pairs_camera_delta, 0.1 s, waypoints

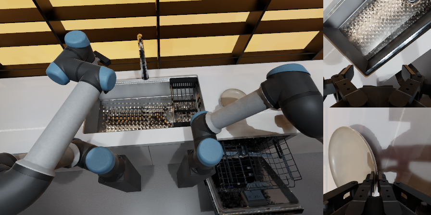R 806 9 1109, -19 -10 98, 28 95 15, 6. L -307 -100 870, -2 49 87, 81 52 -28, 85. Camera 1027, 0 -48 -87

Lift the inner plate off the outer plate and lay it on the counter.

R: position x=+1 y=+3 z=+5 rotation rx=+0.1 ry=-0.3 rz=-0.2 grip=-6
